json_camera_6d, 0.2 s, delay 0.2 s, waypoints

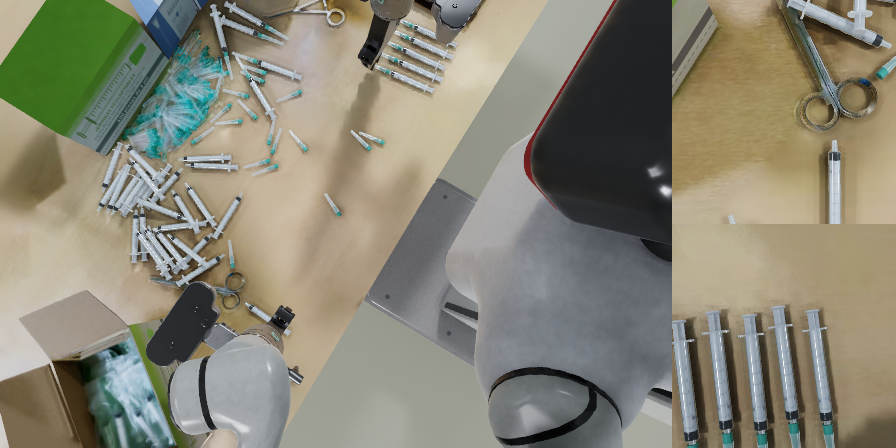R 60 -269 743, -10 20 97, -52 83 -22, 13. L -92 161 687, 0 8 100, 56 -82 7, 18. Camera 754, 1 -9 -100
{"right": {"position": [0.060, -0.269, 0.743], "rotation": [0.851, 0.525, -0.022, -0.516, 0.827, -0.222], "gripper": 0.013}, "left": {"position": [-0.092, 0.161, 0.687], "rotation": [-0.827, -0.560, 0.046, 0.562, -0.824, 0.069], "gripper": 0.018}}

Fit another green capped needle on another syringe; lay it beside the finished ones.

{"right": {"position": [0.014, -0.181, 0.716], "rotation": [0.726, 0.686, -0.055, -0.688, 0.721, -0.083], "gripper": 0.013}, "left": {"position": [-0.092, 0.160, 0.687], "rotation": [-0.828, -0.560, 0.045, 0.561, -0.825, 0.068], "gripper": 0.017}}
